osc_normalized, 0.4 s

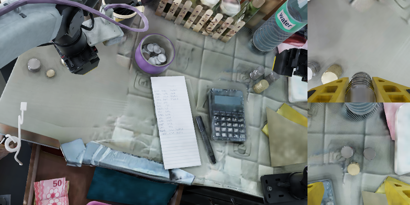R 281 -362 139, 37 -8 -93, -22 -98 -1, 67. L 314 146 90, 8 -29 -95, -89 -46 6, 25. Camera 4 192 722, 30 -29 -91, -9 -96 27

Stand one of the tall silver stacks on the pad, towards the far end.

[0.000, 0.031, -0.083, 0.007, 0.010, -0.031, -0.30, -0.124, -0.262, -0.003, 0.003, -0.011, 0.174, 1.00]
